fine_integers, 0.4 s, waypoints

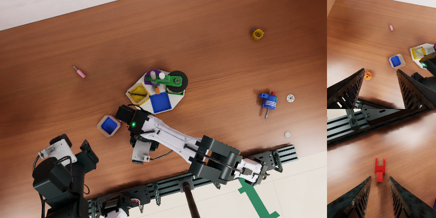R 169 121 25, -54 26 -80, 42 91 1, 39. L 243 299 215, 56 12 -82, 21 -98 0, 69. Camera 263 22 888, 4 -1 -100, -26 -97 0
16868,12102,2489,-5313,-24471,-1969,3872,24290,29938,21486,-29195,-3107,-9186,6939

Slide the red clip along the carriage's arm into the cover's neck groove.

16363,12038,1566,-5526,-24376,-1785,3884,24242,30000,21514,-29160,-3096,-9153,6860
